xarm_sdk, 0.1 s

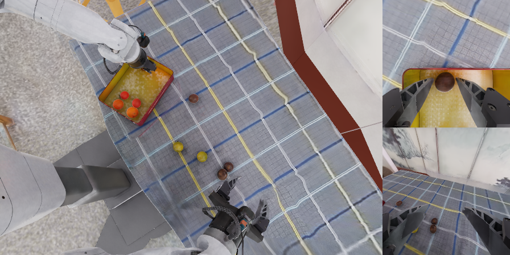R 465 -296 246, 80 24 -56, 28 -96 0, 79. L 420 265 21, 20 10 -97, 45 -89 0, 49. Camera 360 -189 878, 10 17 -98, 86 -51 0
right.set_servo_cartesian([465.2, -296.2, 245.8, -179.7, -56.1, 16.1])
right.set_gripper_position(850)
left.set_servo_cartesian([420.3, 264.7, 20.7, -179.9, -13.0, 27.0])
left.set_gripper_position(532)

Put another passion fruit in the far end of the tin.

left.set_servo_cartesian([420.2, 264.3, 43.0, -179.9, -13.0, 27.0])
left.set_gripper_position(521)
